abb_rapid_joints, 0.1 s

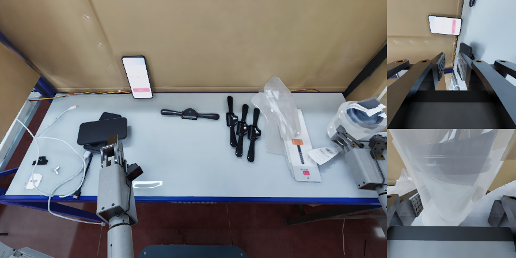R joints -112 86 92 -100 79 -16 -55, 539 -479 68, 99 -10 -11, -9 -100 3, 65. L joints 46 102 -4 -87 28 123 -21, 445 190 110, 91 33 -25, -23 -9 -97, 25. Camera 232 -21 545, 51 2 -86, 1 -100 -2
T_ROB_R: MoveAbsJ [-112.3,86.4,92.3,-99.8,79.2,-15.6,-55.1], vmax, fine, tool0;
T_ROB_R: g_MoveTo 65.1;
T_ROB_L: MoveAbsJ [45.7,101.7,-3.7,-87.4,28.3,122.9,-20.8], vmax, fine, tool0;
T_ROB_L: g_MoveTo 24.7;

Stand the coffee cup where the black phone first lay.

T_ROB_R: MoveAbsJ [-123.1,80.0,83.5,-106.7,79.9,-25.1,-50.7], vmax, fine, tool0;
T_ROB_R: g_MoveTo 63.7;
T_ROB_L: MoveAbsJ [45.9,101.7,-3.8,-87.1,28.2,122.6,-21.1], vmax, fine, tool0;
T_ROB_L: g_MoveTo 27.1;
